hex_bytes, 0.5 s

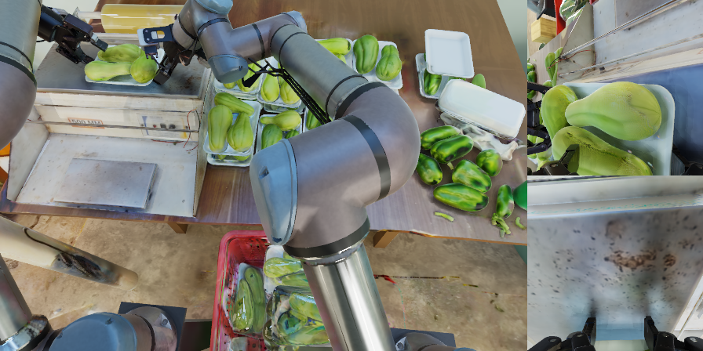R -317 587 620, -66 74 11, -17 -1 -98, 53. L -477 561 657, 71 70 -12, -69 72 12, 87. Camera 752, -4 89 44, 100 5 0

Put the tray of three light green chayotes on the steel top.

85D8027C3802A7A80966C7FF8307D0800800800008
